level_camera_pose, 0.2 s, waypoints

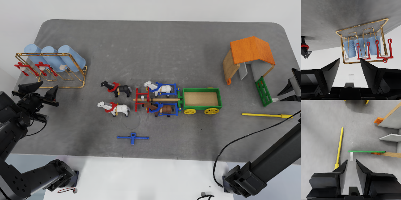R 528 637 311, -37 93 3, -6 -5 100, 23. L -414 580 342, 18 39 90, -96 -11 24, 60. Camera 717, -2 90 43, 100 2 0
R632659328463593503494495600023 L396645336518539590404489524060

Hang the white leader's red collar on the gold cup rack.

R632659328463593502494495600023 L404645330528549583410485540055
